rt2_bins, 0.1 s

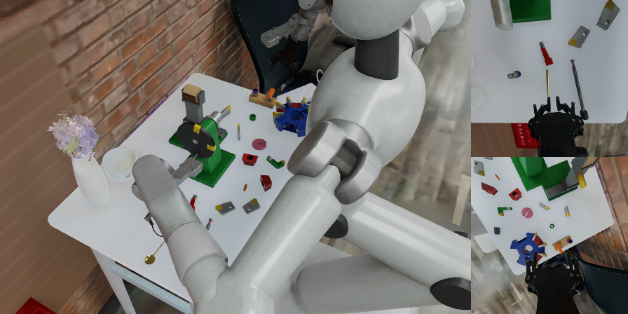R 327 -343 175, 23 27 -94, 91 -40 11, 71. L 360 261 55, 6 -17 -98, -100 0 -6, 14. Camera -76 710 983, 32 -60 -73, -88 -47 0

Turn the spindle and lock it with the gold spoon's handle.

0 128 128 128 128 128 128 0 129 126 127 133 131 128 204
